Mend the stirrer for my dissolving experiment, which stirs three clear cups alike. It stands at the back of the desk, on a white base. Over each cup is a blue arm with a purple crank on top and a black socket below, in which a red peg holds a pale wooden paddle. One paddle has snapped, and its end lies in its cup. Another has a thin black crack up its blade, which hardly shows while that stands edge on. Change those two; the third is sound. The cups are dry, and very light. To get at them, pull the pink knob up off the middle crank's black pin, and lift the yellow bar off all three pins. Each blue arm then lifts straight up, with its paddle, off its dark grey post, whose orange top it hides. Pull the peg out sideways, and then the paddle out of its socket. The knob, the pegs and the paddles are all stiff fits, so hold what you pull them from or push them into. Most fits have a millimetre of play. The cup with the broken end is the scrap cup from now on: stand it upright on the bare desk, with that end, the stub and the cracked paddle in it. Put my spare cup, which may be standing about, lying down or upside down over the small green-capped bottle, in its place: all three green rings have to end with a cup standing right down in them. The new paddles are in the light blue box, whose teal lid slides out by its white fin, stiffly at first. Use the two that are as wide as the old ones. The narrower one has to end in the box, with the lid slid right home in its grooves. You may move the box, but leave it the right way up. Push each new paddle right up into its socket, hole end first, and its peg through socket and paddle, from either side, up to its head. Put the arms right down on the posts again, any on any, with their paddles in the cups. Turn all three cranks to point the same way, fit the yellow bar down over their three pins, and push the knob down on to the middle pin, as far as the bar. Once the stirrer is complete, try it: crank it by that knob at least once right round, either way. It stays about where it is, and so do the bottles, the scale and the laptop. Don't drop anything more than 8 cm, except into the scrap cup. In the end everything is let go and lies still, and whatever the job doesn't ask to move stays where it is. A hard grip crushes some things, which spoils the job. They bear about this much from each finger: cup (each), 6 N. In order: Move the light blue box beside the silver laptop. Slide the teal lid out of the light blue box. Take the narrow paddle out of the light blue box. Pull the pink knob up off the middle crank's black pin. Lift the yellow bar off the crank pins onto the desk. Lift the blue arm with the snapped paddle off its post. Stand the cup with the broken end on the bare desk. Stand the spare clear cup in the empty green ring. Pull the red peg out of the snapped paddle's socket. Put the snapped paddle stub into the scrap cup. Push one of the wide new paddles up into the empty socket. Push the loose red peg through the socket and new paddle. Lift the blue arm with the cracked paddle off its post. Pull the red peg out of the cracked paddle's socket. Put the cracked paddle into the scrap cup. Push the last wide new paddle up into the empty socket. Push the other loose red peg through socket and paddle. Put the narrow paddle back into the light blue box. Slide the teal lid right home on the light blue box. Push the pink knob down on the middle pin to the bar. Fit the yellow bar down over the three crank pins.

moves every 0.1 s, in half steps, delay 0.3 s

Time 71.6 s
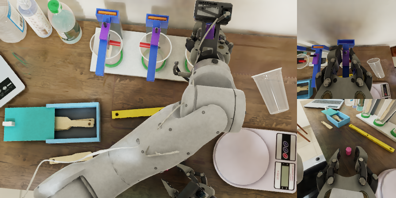C581 R514740242429531563566497575045e613668177 L534700323509558581599502488019e464682231

R525492558500512504540 L500458500
R528488572500514504536 L502444502
R526488570500514502517 L502446502
R528488570500514502507 L500450502
R528488570500514504500 L498450502
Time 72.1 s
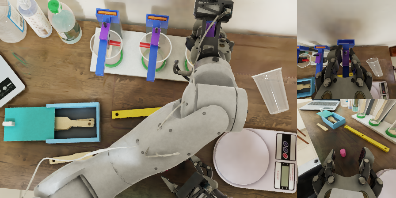C581 R518739251433531567571500571088e613668178 L534694323508559580599502488019e465681232

R528488572500514504500 L482458493506510494490
R528490572500514502500 L469464486511516491490
R528488570500514502500e488518503 L457478481509516490490
R526488570500514504500e486520503 L459480478509518490490
R526490568500516504500 L455482479511520491490
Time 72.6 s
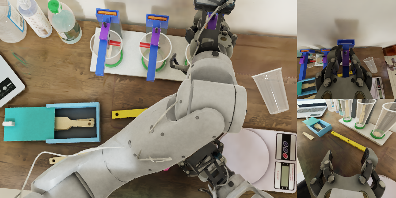C581 R525736268441530575579503561094e611670181 L531683322515555582598499482019e460682234

R526490566500516504500 L451486481511518491490
R528486572500514504500 L449488481511518491490
R528488572500514502500 L449490479509518490490
R528486572500514502500 L447490481509516490490
R526486570500514504500 L447490481511518491490
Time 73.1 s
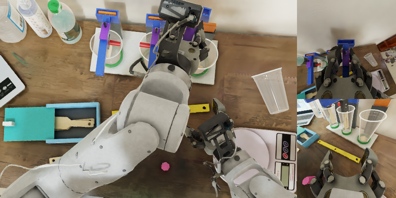C581 R532734284451529582586506550094e608674184 L521678317536545582593492464019e442690228

R528484572500516504500 L447494479511518491490
R528486570500516504500e475524517 L445498481509516490490e433508448
R515490543500508502500e482518507 L439500476511520491490
R503496514 L429500474513524489490
R498504498 L445504485508514494490
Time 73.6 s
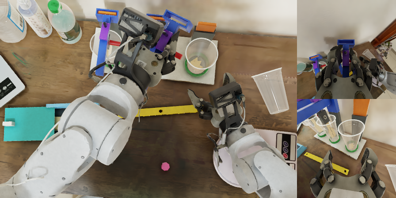C581 R539731302461529587592509538094e605678188 L509675311554533577584488447019e423693218

L445508487508512494490
L441502475513524489490
L445510485506514494490
L445514487506512494490
L441510475513522489490
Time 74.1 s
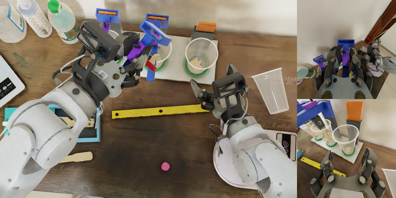C581 R539731303462529588592509537094e604679189 L497673305572519567569487429019e406691206

L445518487506514494490
L445520487506514496490
L441514476513522491490
L447522487506514494490e479484479
L447522487506514494490e483486487
